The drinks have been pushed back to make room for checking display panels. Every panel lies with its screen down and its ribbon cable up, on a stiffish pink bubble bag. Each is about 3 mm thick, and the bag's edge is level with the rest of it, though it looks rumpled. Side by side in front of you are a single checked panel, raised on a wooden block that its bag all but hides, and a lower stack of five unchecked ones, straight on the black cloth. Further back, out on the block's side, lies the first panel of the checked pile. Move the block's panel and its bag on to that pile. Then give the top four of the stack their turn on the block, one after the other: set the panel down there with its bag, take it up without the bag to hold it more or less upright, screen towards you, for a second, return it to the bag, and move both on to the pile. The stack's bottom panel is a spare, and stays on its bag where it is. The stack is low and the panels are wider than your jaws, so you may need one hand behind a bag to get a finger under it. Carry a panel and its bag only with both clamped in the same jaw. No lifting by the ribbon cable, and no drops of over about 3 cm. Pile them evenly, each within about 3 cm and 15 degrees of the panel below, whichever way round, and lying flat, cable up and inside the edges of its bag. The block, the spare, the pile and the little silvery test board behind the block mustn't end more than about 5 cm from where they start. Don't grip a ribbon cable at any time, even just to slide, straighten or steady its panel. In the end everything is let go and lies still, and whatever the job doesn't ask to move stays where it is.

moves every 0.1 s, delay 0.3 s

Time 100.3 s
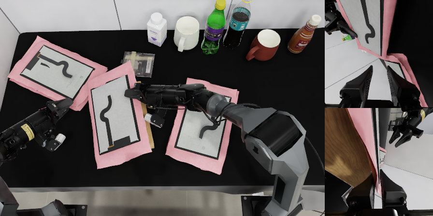C567 R470685340410538523459409493017 L429689331559545567447584490036

R506523503501502492507 L501503499498500497500
R510518504501501492521 L501503499498499497500
R514511505501502493518 L500503499498499497500
R522506506501502494527 L500503499498499498500
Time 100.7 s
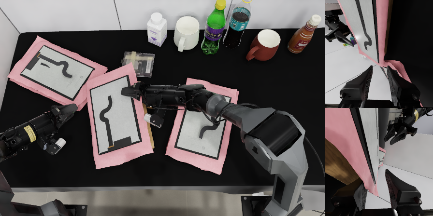C567 R470686340411539523459409492040 L430691330562546564448585490036

R529501508501503495519
R534494510501503495528
R534489509501502496519
R517493498502502493512
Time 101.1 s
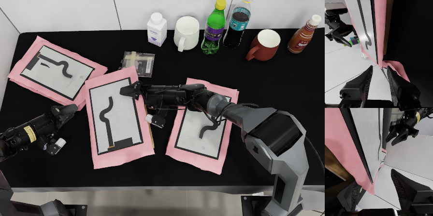C567 R473686341412541523457410492075 L430692330563545563449585489036

R500499488503504490500
R488506481503505487505
R484511479504506485500
R493513489503506488500
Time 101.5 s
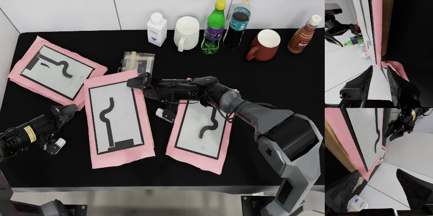C567 R478680342412541524456411491095 L430692330563545563449585489036

R502512499503505491500
R509511505502505494500
R511511507502504495500
R510511506502504495500
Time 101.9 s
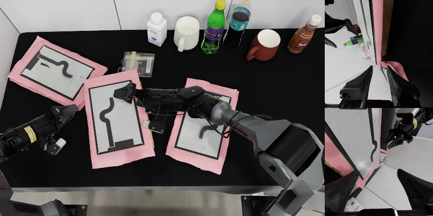C567 R471679334416547526448415489099 L430692329563546563449586488036

R509511506502504495500
R508508506501503496500
R505504504501502497500
R502502502
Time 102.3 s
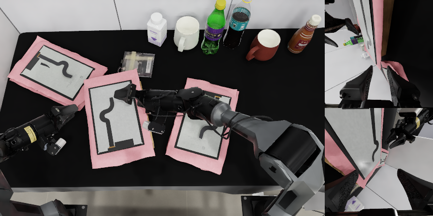C567 R472681334418549528446416489099 L430692329563545563450586488036

R502502501
hold
hold
hold
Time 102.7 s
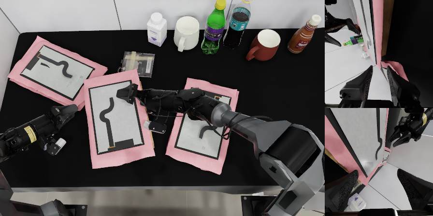C567 R474682335420551531444418489099 L430692329563545563450586488036

hold
R499504502 L508504504498503498500
R498508504499499500500 L516509508497506495500
R499513504 L523507510498505496500
R498519503 L525502509500503498500
R495514500 L524498508
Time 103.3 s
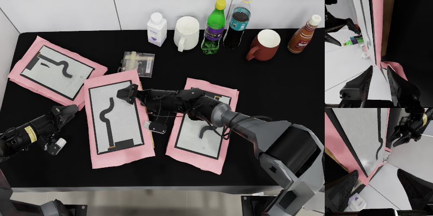C567 R474682335420551531443418489099 L432694330565545561452586487036

R493512497 L521499506
R486512492 L517499504
R478512488 L512498503
R470512486 L507497502
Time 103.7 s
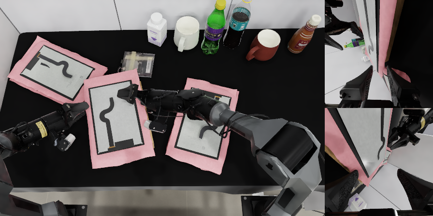C567 R474684337420550531444418488099 L439695333567544559454588487036

R465512486 L504496501502501502500
R463512487498498500500 L503496500502502502500
R462512485497497500500 L502496500
R465513485497497500500 L502496500
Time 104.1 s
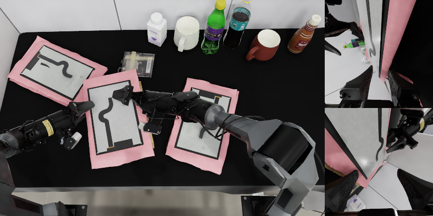C567 R468684336420550533443419488099 L442695334567545559454588486036

R467513485496497500500 L503496500
R473513485496497500500 L503495500
R476513484496497501500 L504495500
R491504489496496501500 L504495499
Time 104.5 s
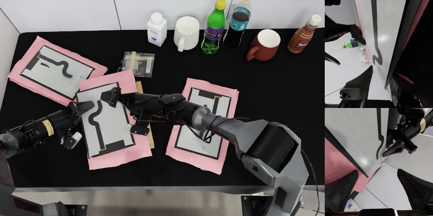C567 R461684335421550534443419487099 L441696334566546559453587485036

R504495494496495501500 L504495500
R515490496495495501500 L497495498
R525484498497496501500 L489496498
R536483502498497501500 L480497497
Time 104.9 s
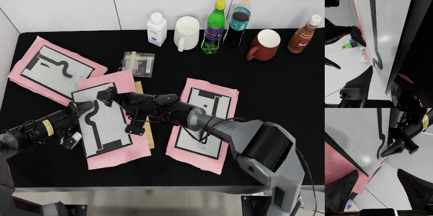C567 R460684335421551534443419489100 L441695333566546559452586486036

R543486505 L475498498
R530492503 L480500499499497501500
R514497500 L486501501499497501500
R502499498 L490502502499497501500
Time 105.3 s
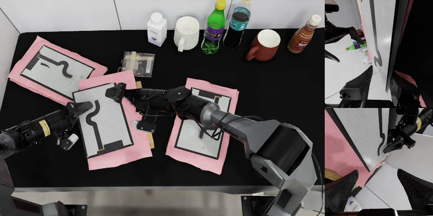C567 R470679336420551531443418489100 L439693332569544557453588490036

R498500496 L491502503499497501500
R498500495 L492502503500496500500
R498500496 L492502503500496500500
R498500497 L493502502500497501500
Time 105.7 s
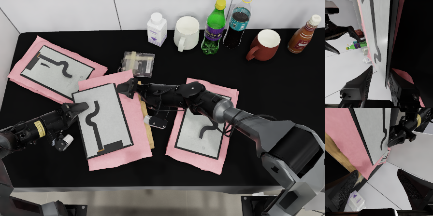C567 R474678337420551531443418489100 L438693331570544557453588490036

R499499498 L496502501
L497502501
L498502501
L498502500
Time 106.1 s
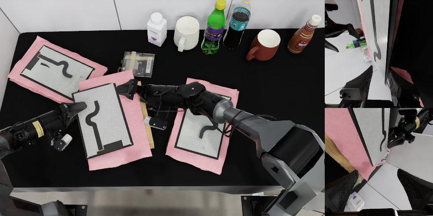C567 R474678336419551529444418489100 L436693332568544558453588489036

L499502500
L500502500
hold
hold
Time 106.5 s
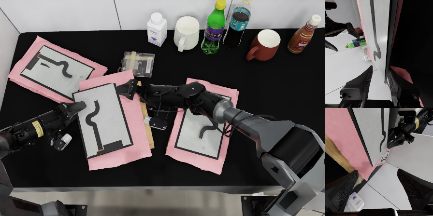C567 R474678336419551529444418489100 L436693332568544559452587489036

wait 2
R488504498500498500500 L506503499499499499500
R477507496500495500500 L510505499499498499500
R468510495500492500500 L511504499
R463512495500491500500 L512502500
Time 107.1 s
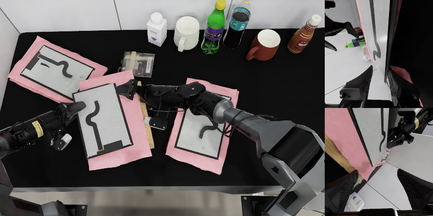C567 R474678336419551529444418489100 L436693332567545559452587488036

R474514497500494500500 L508500500
R486515498500497500500 L505499499
R494517501 L504499498
R496518502 L503499498
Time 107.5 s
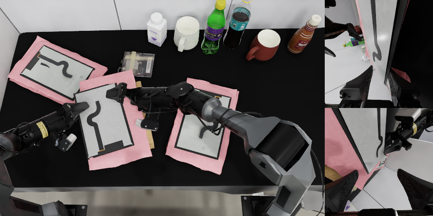C567 R464682334417551522445418484100 L438695333566545561453587486036

R496517499 L503499498
R495513497 L503499498
R489513492 L503499498
R484514488 L503499498
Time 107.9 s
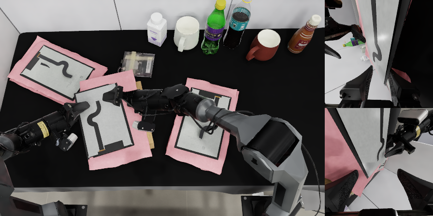C567 R463684334416549523447417482100 L438695333565545561453587486036

R478514487498500498500 L502499499
R475513486498500498500
R472513485497499498500 L502499500
R472513484496498499500 L502499499
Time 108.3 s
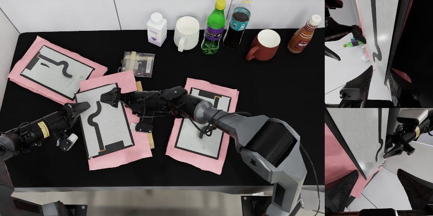C567 R461684334416549524446417482100 L438695333566545561453587486036

R477513485495498499500 L502499499
R481514485496497499500 L501499500
R495505492496497499500 L501499500
R507496499496497499500 L502499500
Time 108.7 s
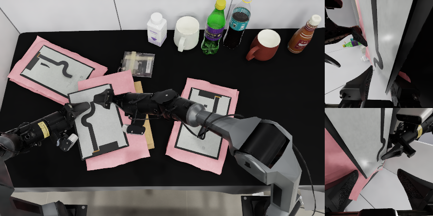C567 R456684333417550526445418482100 L438695332565545561453587486036

R518490502496497500500 L495498498
R528484505497497500500 L487498497
R533483509 L480497497
R534487511 L475497498
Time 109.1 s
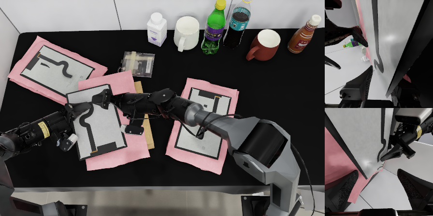C567 R457684332417551522445418483100 L439694332567545560453587487036

R523494508 L480497501
R512499504 L486499502
R504501501 L491501503500497501500
R502502500 L492501504500497501500
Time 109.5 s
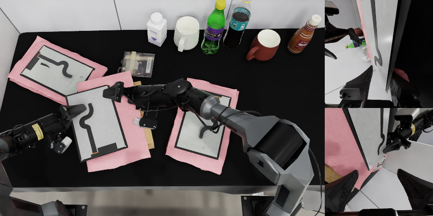C567 R466678335416551521446418483100 L435693330568544559453588489036

R502501501 L492501504500497501500
R502501502 L492501504500497501500
R501500502 L493501504
L495501503
